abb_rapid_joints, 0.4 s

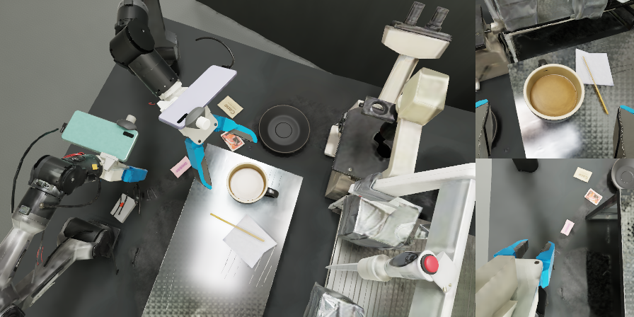R joints 86 47 -41 -2 63 137, 29 -82 95, 4 33 -94, 99 -15 -1, 51. L joints -66 82 -87 39 62 86, 305 -46 259, 69 -34 -63, -43 -90 3, 129. Camera 372 -244 1014, -7 27 -96, 96 26 0
T_ROB_R: MoveAbsJ [86.2,47.4,-40.8,-2.3,62.5,136.7], vmax, fine, tool0;
T_ROB_R: g_MoveTo 51.3;
T_ROB_L: MoveAbsJ [-65.8,82.5,-87.2,39.0,62.0,85.7], vmax, fine, tool0;
T_ROB_L: g_MoveTo 129.5;

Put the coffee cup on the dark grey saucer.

T_ROB_R: g_MoveTo 52.0;
T_ROB_L: MoveAbsJ [-60.9,89.1,-91.7,33.9,61.2,90.9], vmax, fine, tool0;
T_ROB_L: g_MoveTo 130.0;
